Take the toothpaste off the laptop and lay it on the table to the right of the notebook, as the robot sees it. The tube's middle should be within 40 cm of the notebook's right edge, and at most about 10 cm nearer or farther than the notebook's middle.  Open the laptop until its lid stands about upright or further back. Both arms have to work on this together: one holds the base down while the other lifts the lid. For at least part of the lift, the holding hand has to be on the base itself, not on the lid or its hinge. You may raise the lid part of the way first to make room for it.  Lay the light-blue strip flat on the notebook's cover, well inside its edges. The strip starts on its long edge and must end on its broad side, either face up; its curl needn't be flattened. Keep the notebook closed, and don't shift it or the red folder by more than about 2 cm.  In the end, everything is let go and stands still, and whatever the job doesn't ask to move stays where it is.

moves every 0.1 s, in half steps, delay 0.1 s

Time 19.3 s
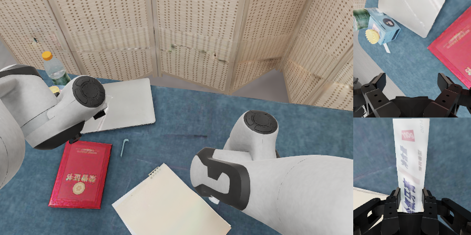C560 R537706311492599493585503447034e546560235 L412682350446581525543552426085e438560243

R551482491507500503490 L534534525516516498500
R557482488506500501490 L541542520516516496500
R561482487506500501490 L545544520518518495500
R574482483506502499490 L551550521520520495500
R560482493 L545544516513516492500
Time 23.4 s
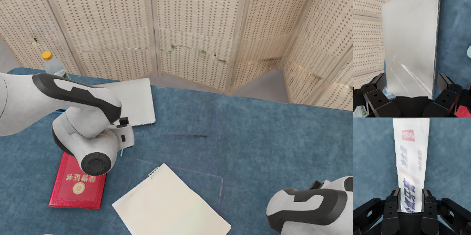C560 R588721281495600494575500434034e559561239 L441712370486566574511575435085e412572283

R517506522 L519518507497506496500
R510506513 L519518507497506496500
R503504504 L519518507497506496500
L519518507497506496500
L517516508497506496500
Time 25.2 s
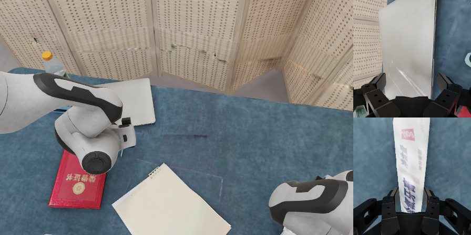C560 R590722284495600494576500435049e560562242 L443715371489567574510574434085e409574286

R510434513500502500515 L501516510
R515406520 L499514510
R515400522504504499500 L499512510
R509392533504510499500 L499508508
R499394538502514502500 L501506508
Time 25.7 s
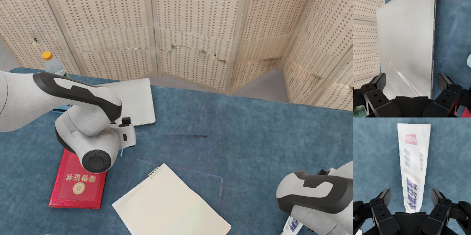C560 R591715287491599491576501435070e558560236 L443717372490568573510574433085e408576288

R497412533502514502500 L501502506
R474434544501516504495 L501502504
R451454550499520506495
R437468554497522508495
R430476559495522509500
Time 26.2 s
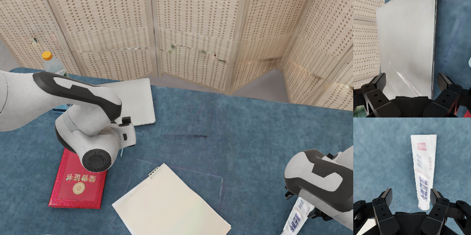C560 R588705294487599492572504430065e553559228 L443717373490568573510574433085e408576289

R428480561495524511500
R430486563494524511500
R432488562492524511492
R432490564492524511492
R432490564492524511492
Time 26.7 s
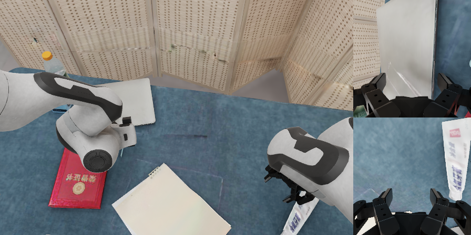C560 R573703305477597491563508422065e553559232 L443717373490567573510574434085e408577289

R433490566492524511495
R433490566492524511495
R433490568494524511500
R433490568494524513495
R433490568494524513495
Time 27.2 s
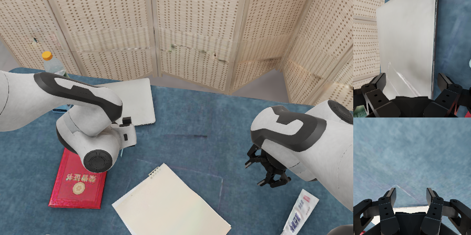C560 R557703318466594491550510414052e553561243 L443717373490567573510574434085e408577289

R435490568492524513495
R435490570492524513493
R434490572492524513493
R434490572492524513493
R434490572492524513492
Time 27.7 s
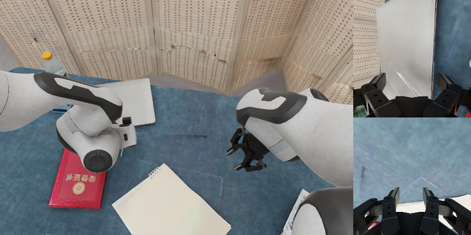C560 R543705330456590492538511408041e552564253 L443717373490567573510574434085e408577289

R434490574492526515492
R434488574492526515493
R434488576492524515493
R434488576492524515493
R434486576492524515493
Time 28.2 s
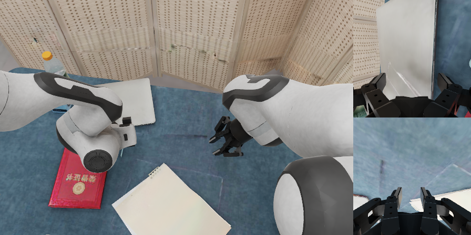C560 R529707342447584495524510403030e551569263 L443717373490567573510574434085e408577289

R434486578492524515492
R434486578492524515492
R435484580494524517493
R435484580494524517492
R435484582494524515493
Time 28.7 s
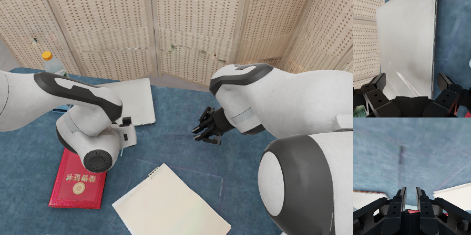C560 R517709353439579499511507401018e550574272 L443717373490567573510574434085e408577289

R437482582494526515492
R436482586494526515493
R436482586494526515493
R436482588494524515493
R439486580496522513500
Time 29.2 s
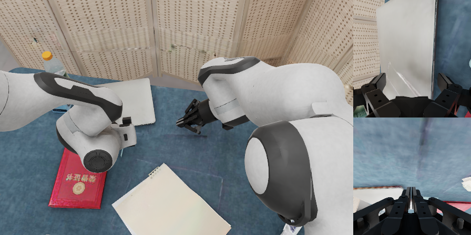C560 R502712366430571505496502400004e548582281 L443717373490567573510574434085e408577289

R445488570497518508500
R454488559499516506500
R467482549499512504490
R473480540501510504496
R481476535502508502497
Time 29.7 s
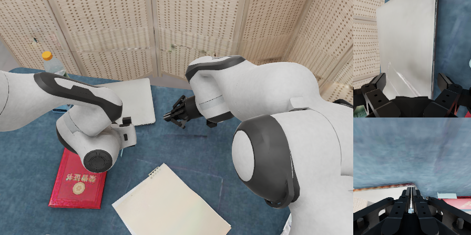C560 R491716373426567508488499401003e546589288 L443717373490567573510574434085e408577289

R484474531502506500500
R488472528
R488472526
R488472526502506500499
R488472528502506502499
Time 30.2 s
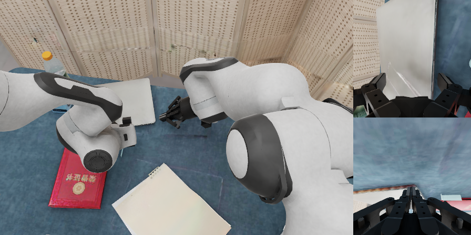C560 R487719375426567508488499401002e545591290 L443717373490567573510574434085e408577289

R490470528502506502499 Le490502499
R496466527502506502499 Le490502499
R500462526504506499499
R504460526504506499499
R504458526504506499499
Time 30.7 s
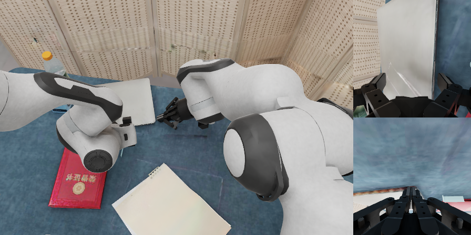C560 R485721375426567508487498401002e544593291 L443717373490567574510574434085e407577289

R503458524
R503458524 L497504496
R503458524 L499506496
R503458524 L501506494
R503458524 L503506493
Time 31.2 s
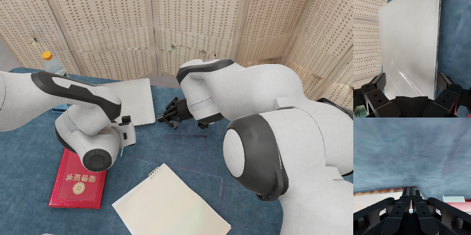C560 R485721375426567509487499401002e544593291 L443716374489567574510575434085e407577289

R503460520 L503506495
R505466509 L503506495
R506476501 L501506496
R507488493 L501508496
R508498489 L501508496
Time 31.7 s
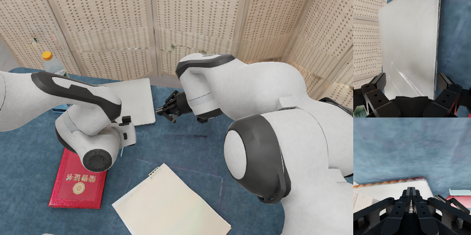C560 R484716379426567512484500401002e544592290 L443716374490567574510575434085e407577289

R508502487 L501508496
R508502487 L501508496
R506502487 L501506496
R506502487 L501506496
R504500487 L500504498
R503500490
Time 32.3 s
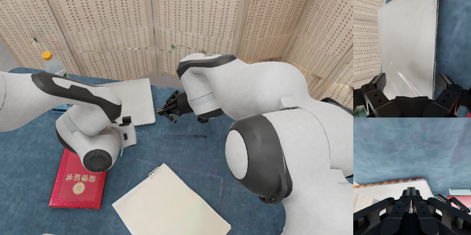C560 R485716379426567512484500401002e545591290 L443717373490567574510574434085e406577289

R503498490
R503498492
R503498492
R503498492
R503498492
R503498492 L499502506
R503498492 L498502512
R503498492 L496502517
R503498493 L497500519
R501500496 L497500525
L498500529
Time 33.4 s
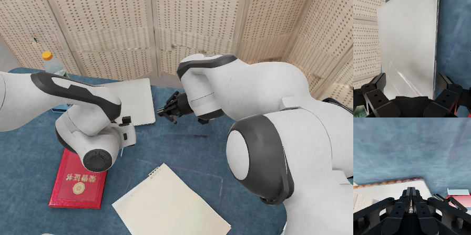C560 R485715378426567512484500401002e545591290 L442717374489567574510575434085e406577289

L498502527
L499502524
L499500524
L499500522
L499498522
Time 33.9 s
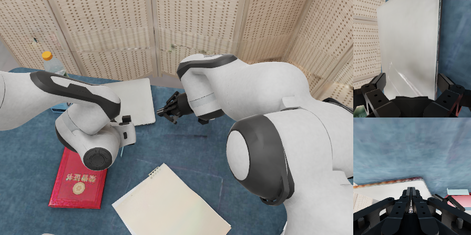C560 R485715378426567512484500401002e545591290 L442717375489567574510574434085e405578290

L499498522
L499498522
L499496522
L499496522
L499496522
L499496522
L499496522
L499496522
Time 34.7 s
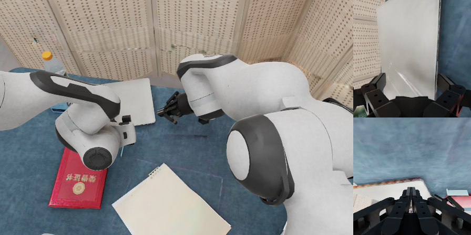C560 R485715378427567511485500401002e545591290 L442718375490567573510574433085e405578290

L499494520
L499492520
L499490518
L501490518
L501490518
L501484518
L499480518
L499472518
L499466520
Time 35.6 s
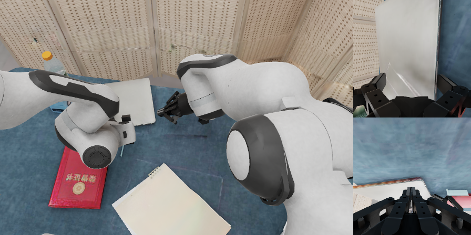C560 R485715378427567511485500401002e545591290 L442719375490568573510573433085e405579291

L499458520
L499450520
L499440520507498503500
L499430522508498503500
L499420524509498505500
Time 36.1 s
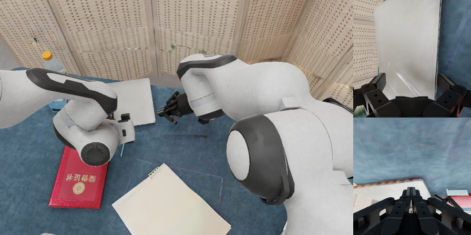C560 R485715378427567511485500401002e545591290 L442718375491570571511572431085e405578290

L497414525509498505500
L495412525509500505500
L495408525509500505500
L494406527511498505500
L494404529511498505500
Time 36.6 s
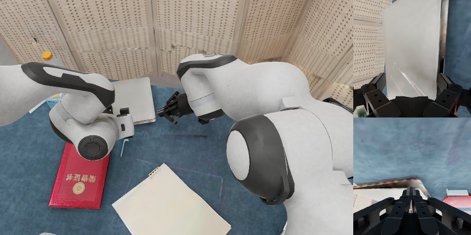C560 R485715378427567511485500401002e545591290 L443712376491570571511571431085e407575286

L494402531511498505500
L493402533509498505500
L493402535509498505500
L491404536511498506500
L492418531511498506500
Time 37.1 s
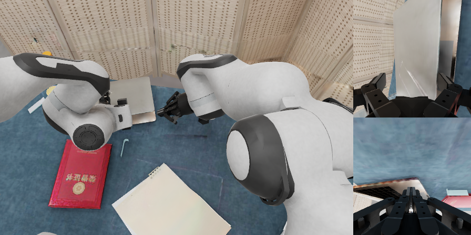C560 R485715378427567511485500401002e545591290 L442702379491570571511571431085e412570280

L493436523511498505500
L494450517509498505500
L494458513507498503500
L494462513507496503500
L494462513507496503500
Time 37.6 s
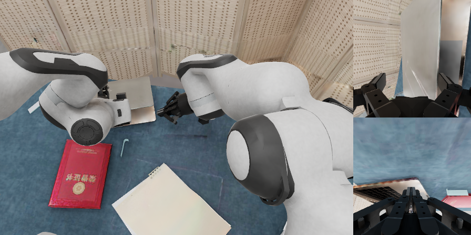C560 R485715378427567511485500401002e545591290 L442697381491569572510572432085e414568277

L496462513507498503500
L496462513507498503500
R485502506 L496462513507498503500
R471508508 L496462513507498503500
R471512508 L496462513507498503500
R467518511 L496462513507498503500
R469522512 L496462513507498503500
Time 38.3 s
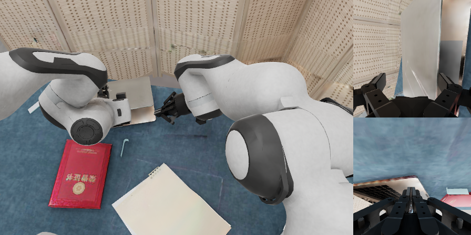C560 R482716377426566510486499401002e544592290 L442697381491569572511572432085e414568277

R470522516 L496462513507498503500
R476520516 L496462513507498503500
R478520515 L496462513507498505500
R480518515 L496462513507498505500
R478518515 L495462511507498503500
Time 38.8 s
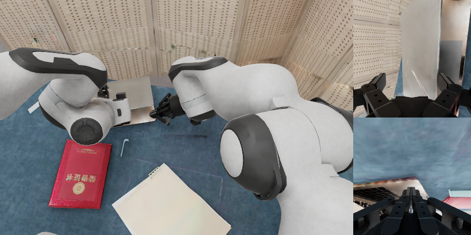C560 R478719378425566510487499401002e543595292 L442697381491569572511572432085e414568277

R476518514 L495462511507496503500
R476518514 L495462511507496503500
R480516513 L495462511507496503500
R486516512 L495462511507498503500
R489520510 L495464511507498503500
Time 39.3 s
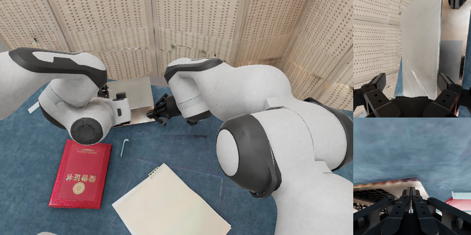C560 R475721379425566510487500401002e542597294 L442697381491569572511572432085e414568277

R491520509 L495466511507498503500
R493520509 L495468509507498503500
R493522509 L495472509507498503500
R493524509 L495472509507498503500
R493524509 L495474509507498503500
R493526509 L495474509507498503500
R493526509 L495474509507498503500
R493526509499506496499 L495474509507498503500
R493526509 L495474509507498503500
R493528509 L495474509507498503500
R493528509 L495474509507498503500
R493528509 L495474509507498503500
R493528509 L494468517507498503500
R493528509 L492460527507498503500
R493528509 L491448538507498503500
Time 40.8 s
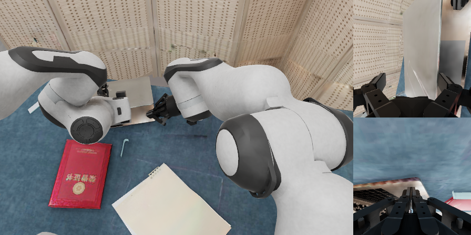C560 R475721379425566510487500401002e542597294 L442696382491569572510573432085e414568277

R493528509499506496499 L490440544
R493528509 L487432550
R493530509 L486428557
R493530509 L483424567
R493530509 L483424575
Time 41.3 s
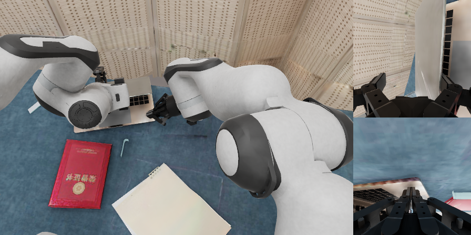C560 R475721379425566510487500401002e542597294 L441688390490568573510574433085e414568276

R493530509499506496499 L481428581
R493530509 L482436585
R493530509 L491460562
R493530509 L493474566
R493528509499506496499 L496482571
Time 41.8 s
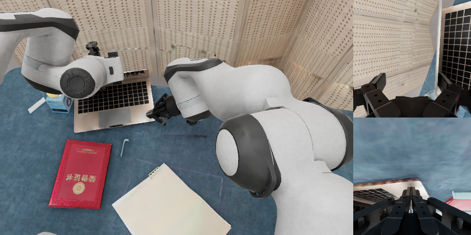C560 R475721379425566510487500401002e542597294 L437675404488566574510575435085e413569278

R493528509 L494484588
R493528509 L494486598
R493528509 L493494604
R493530509 L494504598
R493530509 L497512577
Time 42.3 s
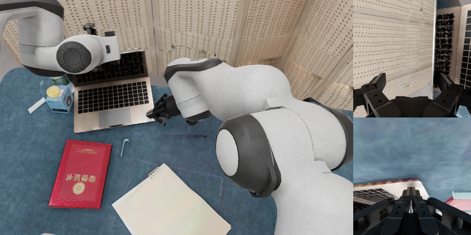C560 R475721379425566510487500401002e542597294 L434670418489566574510575435085e409573284

R493530509 L501518566
R493530509 L504520556
R493530509 L507520549
R493528509 L510520543
R493528509499506496499 L511520537
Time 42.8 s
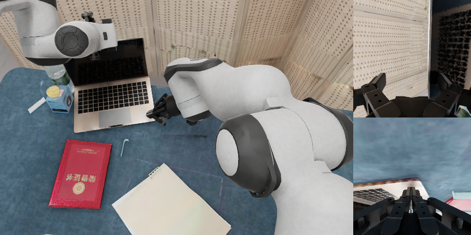C560 R475721379425566510487500401002e542597294 L431669428489566575510575435085e405578290

R493528509 L514520528
R493528509 L514520524
R493528509 L515522522
R493528509 L515522522
R493528509 L515522522
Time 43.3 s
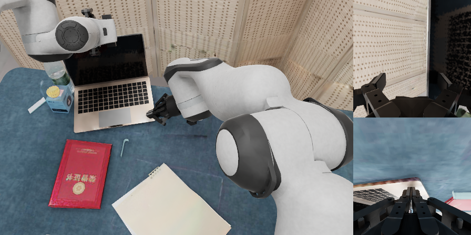C560 R475721379425566510487500401002e542597294 L430670434489565575510576435085e403582294

R493528509 L515522518
R493528509 L516522514
R493528509 L518520510
R493528509 L517520506
R493528509 L519518503
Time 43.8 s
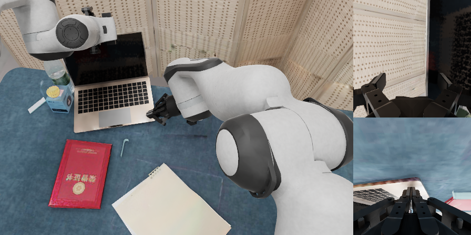C560 R475721379425566510487500401002e542597294 L430670436489565575510576435085e403583295

R493528509 L518518501
R493528509 L518518501
R493528509 L518518501
R493528509 L518518501
R493528509 L518518501
R493526509 L518516501
R493526509 L516510502
R493526509 L508502501
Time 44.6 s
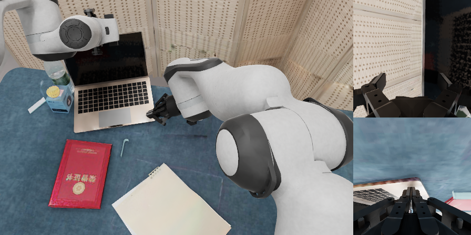C560 R475721379425566510487500401002e542597294 L431672436489566574510575434085e403584296

R493528509 L502498502
R493528509 L498494500
R493528509 L496494501
R493528509 L496494501
R493528509 L496494501
R493528509 L496494501
R493528509 L496494501
R493528509 L496494501
R493528509499506496499 L496494501
R493528509 L496494501
R493528509 L496494501
R493528509499506496499 L498494500
R493528509 L498496498
R493528509
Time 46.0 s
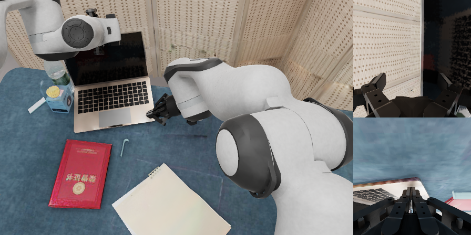C560 R475721379425566510487500401002e542597294 L432673437489567574510575434085e404585297

R493526509 L499500496
R493526509 L499500496
R495498509 L503490475498500502500
R497470508 L506482457496498503500
R507448505499506494499 L510470428495498505500
R516430502499504492499 L514464401491496507500
R524424497499504492499 L514464385492496511500
R548424483496504486499 L510476375488496516500
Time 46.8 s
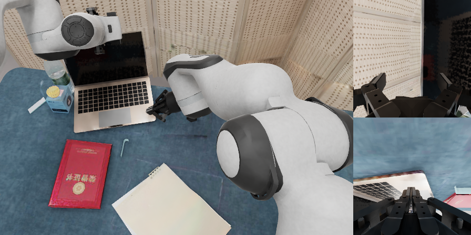C560 R475717381426566511486500401002e542595293 L434670434489567573511574434085e405582295

R568430468493502483499 L508490372486494518500
R583432460493502481499 L508504372484494518500
R563448463494504485499 L502510399488494516500
R564452452494504485514 L502522401486494516500
R566456440493504481507 L504532398482494519500
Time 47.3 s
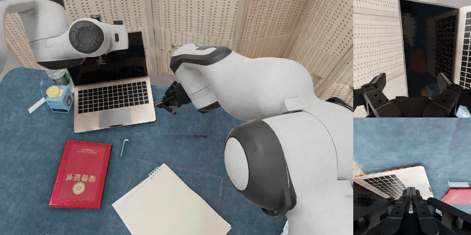C560 R486705381431572511486501401002e543585285 L439666418483571569506570429085e412571282

R575456433493502479507 L509540392481496521500
R580452426493504477504 L512544387481496523500
R579448420495504477510 L514542385481496523500
R579448416495504477509 L512540385481494525500
R557458429495504482500 L505528408487494520500
